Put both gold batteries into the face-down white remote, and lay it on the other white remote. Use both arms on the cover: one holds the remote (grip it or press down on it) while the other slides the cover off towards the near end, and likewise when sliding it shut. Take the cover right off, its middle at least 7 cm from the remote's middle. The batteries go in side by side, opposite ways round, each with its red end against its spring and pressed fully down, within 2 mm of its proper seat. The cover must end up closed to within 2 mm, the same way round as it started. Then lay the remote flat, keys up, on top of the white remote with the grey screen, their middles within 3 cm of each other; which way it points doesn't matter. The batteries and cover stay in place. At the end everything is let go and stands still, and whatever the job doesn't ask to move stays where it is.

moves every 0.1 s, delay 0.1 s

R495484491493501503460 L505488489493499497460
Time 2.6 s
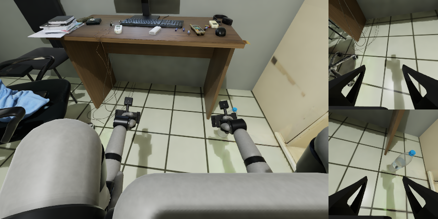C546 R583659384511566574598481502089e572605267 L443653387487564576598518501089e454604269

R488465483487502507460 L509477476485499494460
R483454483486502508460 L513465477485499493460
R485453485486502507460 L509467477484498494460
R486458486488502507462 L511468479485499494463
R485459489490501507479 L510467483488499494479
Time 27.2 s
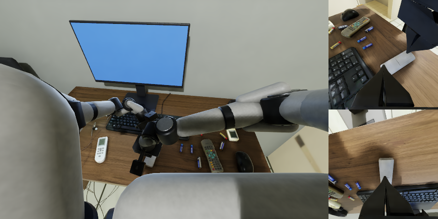C545 R486633318502600507405500531000e571551307 L493632336553561441426499433000e444551302

R499500502 L502497503
R500500502 L505495505
R499500502 L505497503
L505498502
L504498502
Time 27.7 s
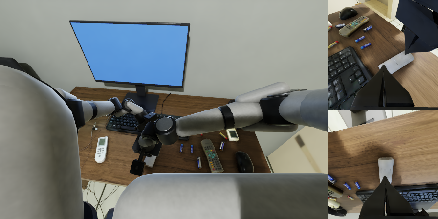C545 R486633319502600508405500531000e570551307 L492631336552562441426499433000e445550302

L503498502
L501498501
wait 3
R500503499 L499510498
R499506499 L498520496
R498507499 L498523492
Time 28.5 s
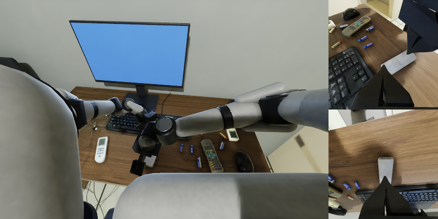C545 R486634319503600508405500530000e570551307 L492632338554562443427501432000e446551302

R497506498499499501500 L500519491
R497506498 L500510495
R498506499 L499507495
R498507499499500500500 L497507494
R498507498 L496508492
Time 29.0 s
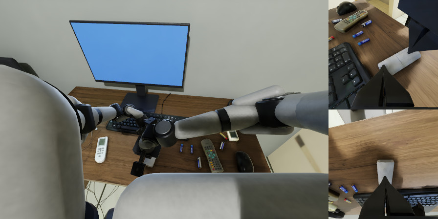C545 R486638319503600507404500529000e569553307 L492639336554562443427501432000e448556302

R499507499 L496507493
R500507499 L496507494
R501506497 L496507493
R503505496 L496506493
R502504491 L496506493e504500501
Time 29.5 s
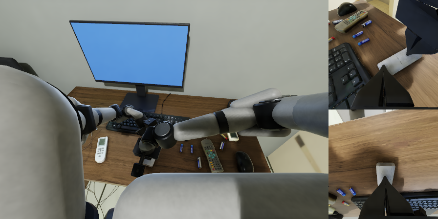C545 R485640319502600508404500529000e568555306 L492639336555562444427503432000e449556302

R500503487 L496506493e505500502
R500503484 L495507493
R500504482 L496507493
R500504481497500500500 L495506493
R500504481497500500500 L495506493
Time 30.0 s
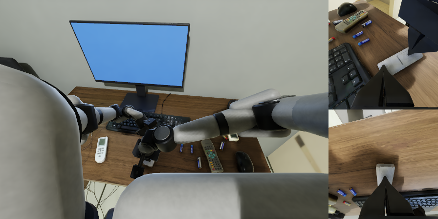C545 R484640317501599510405498530000e568555306 L492639336555562444427503432000e450556303

R501503486 L495506493
R502502489 L495506493
R501500491 L495506493
R500498493 L495507493
R500494493 L495507493
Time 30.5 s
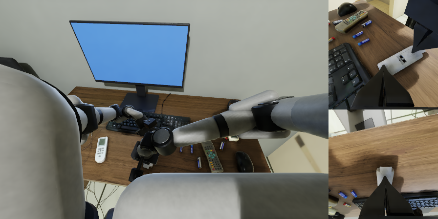C545 R484640315501600510405498530000e567556306 L492639336555562444427503432000e450556303

R501490494 L495506493
R499489492497501500500 L495506493
R498492492496501500500 L495507493
R499495492496501500500 L495506493e505501501
R497494493496501501500 L495506493
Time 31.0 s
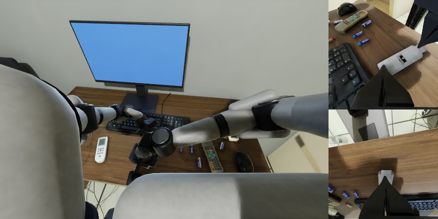C545 R483638310501600505404500529000e567555306 L492639336556561444428503431000e450556303

R497494492496501501500 L495507494
R498494493497501501500 L495507493
R498494492496501501500 L495506493
R499495494497501500500 L495507492
R501497498 L496506493
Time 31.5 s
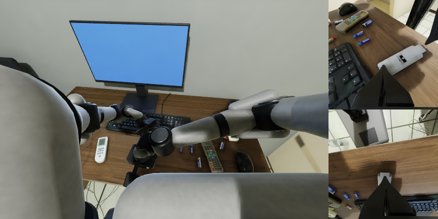C545 R481636308500600502404500529000e567555306 L492639336556562444427503431000e451556304

R501498498 L496506493
R500498498 L496506493
R500498498 L496506493
R501498498 L495506493
R500498498 L496506493
L496506493
L496506493
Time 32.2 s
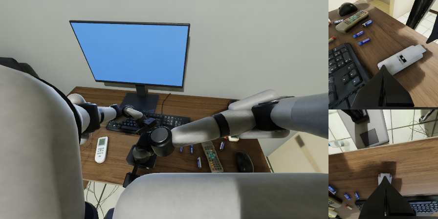C545 R481636307500600501404500529000e567556306 L492639336556562444428503431000e451556304

L496506493
L496506493
L496506493
L497506493
L496506493
R500501500500501500540 L496506493
R499503500500501500540 L496506493
R499503500500501500530 L496506493
R498503500501501500510 L496506493
R499506501 L496506493
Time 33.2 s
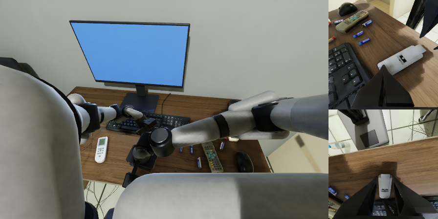C545 R481636307500600500405500531039e567557306 L492639336556562444428503431000e451556304

R498508501 L497506493
R498506500 L496506493
R497506499 L496506493
R497507499 L496506493
R497509499 L496506493
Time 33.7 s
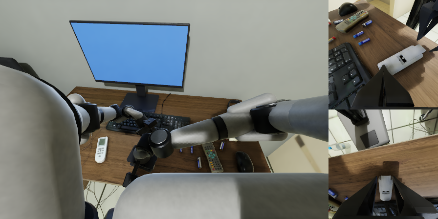C545 R482639307501600499406501533039e567558305 L492639336556562444428503431000e451556304

R497508499 L496506493
R497504500 L496506493
R497501500 L497506493
R497501500 L496506493
R497501500 L496506493
R497501501 L496506493
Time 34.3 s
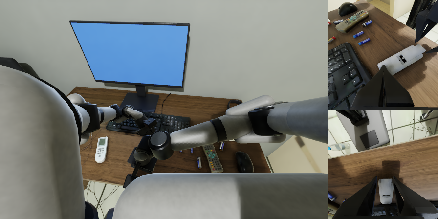C545 R481641307501600500406501533039e566559305 L492639336556562444428503431000e451556304

R498500500 L496506493
L496506493
L496506493
L496506493
L496506493
L496506493
L496506493
L496506493
R500499500500500500480 L496506493
R501499500499500500480 L496506493
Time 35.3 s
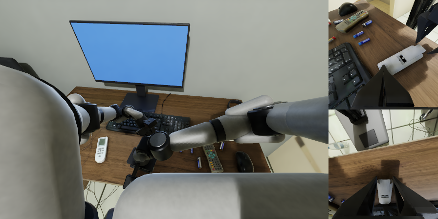C545 R481641307500600500405500532030e566559305 L492639336556562444428503431000e451556304

R501499500499500500490 L496506493
R500499501500501500495 L496506493
R501500501500501500495 L496506493
R501499501500500500495 L496506493
R500499500500500500505 L496506493
L496506493
R500499499 L497506493
R500498498 L497506493
R500493497 L496506493
R502489496 L496506493
R514490488 L496506493
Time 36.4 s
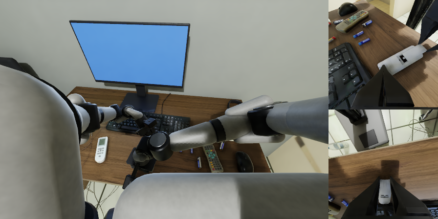C545 R480639306499600500405499531025e567558305 L492639336556562444428503431000e451556304

R527494485 L496506493
R529500485500499498500 L496506493
R521504490 L496506493
R515505493 L496506493
R514506492500499500500 L496506493
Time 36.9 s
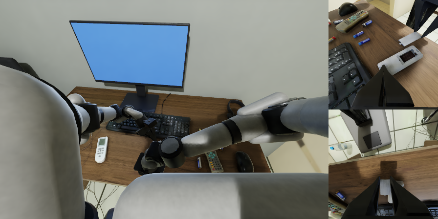C545 R490640299500600500405500530025e573556304 L492639336556562444427503431000e451556304

R511505494 L496506493
R505505497 L497506493
R502506497 L497506493
R501507499 L496506493
R501508499 L496506493
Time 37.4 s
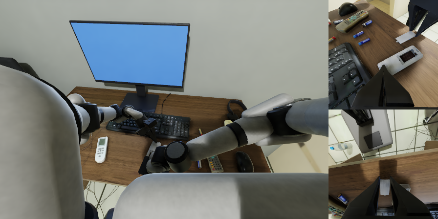C545 R493642298500600500405500530025e576556303 L492639336556562444427503431000e451556304

R500509499 L496506493
R499508498 L496506493
R498504497 L496506494
R498500497 L496506493
R499499498 L496506493
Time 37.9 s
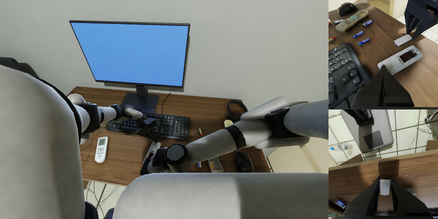C545 R493645298500600500405500531025e575558303 L492639336556562444427503431000e451556304

R499499498 L496506493
R499499498 L496506493
R499499499 L496506493
R499500499 L496506493
L496506493
L496506493
L497506493
L496506493
L496506493
L496506493
R500499500500500500514 L496506493
R500499500500500500512 L496506493
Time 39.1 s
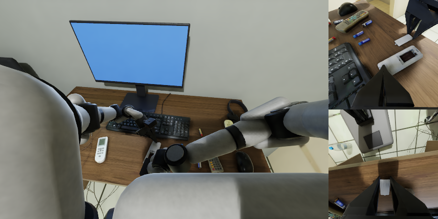C545 R493645298500600500405500530028e575557303 L492639336556562444427503431000e451556304

R501493501500500500508 L496506493
R501487502 L496506493
R508476509500499500500 L496506493
R517468518500498499500 L496506493
R526464531500497499500 L496506493
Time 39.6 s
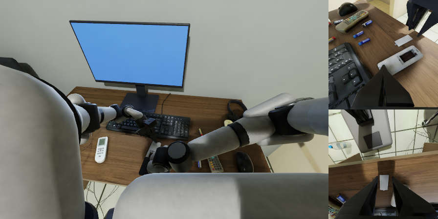C545 R494637300498600500403498526035e579552303 L492639336556562444427503431000e451556304

R532465536500496499500 L497506493
R533477535501497498500 L496506493
R531488533501498498500 L496506493
R527492529500497499500 L496506493
R519495521 L496506493
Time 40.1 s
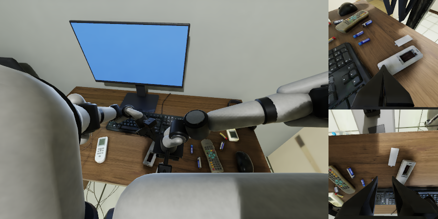C545 R507628313499600500401500516035e589539301 L492639336556562444427503431000e451556304

R519496523501501500500 L496506493
R522497525500498501500 L496506493
R529498533500498499500 L496506493
R522498525 L496506493
R519496520500500500500 L496506493
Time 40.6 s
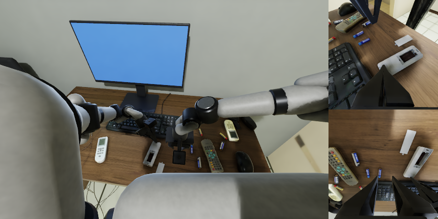C545 R518628325501600501401501512035e594535299 L492639336556562444427503431000e451556304

R522496522500497501500 L497506493
R530496532501498500500 L497506493
R522497523 L496506493
R520499521501500500500 L496506493
R523500524500497500500 L496506493
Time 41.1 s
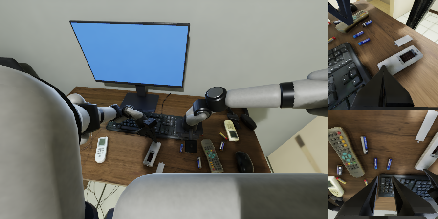C545 R526627333499600499400499505035e595533298 L492639336556562444427503431000e451556304

R531501531501498499500 L496506493
R529504531501498500500 L497506493
R524507530500497500500 L496506493
R520509528500497500500 L496506493
R507505516 L496506493
